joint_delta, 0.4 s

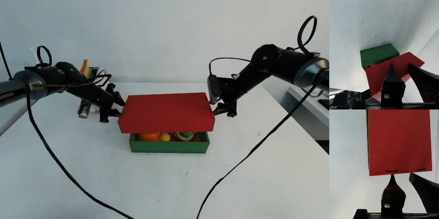R joints 11 99 -88 17 65 -86, 388 -158 179, 25 30 -92, 97 -3 26, 41. L joints -2 98 -76 -33 53 -72, 404 183 147, 34 -46 -82, 92 -1 38, 39. Camera 15 32 512, 73 -2 -68, -1 -100 2

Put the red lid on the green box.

R519527449510537503499 L503489512475508488501
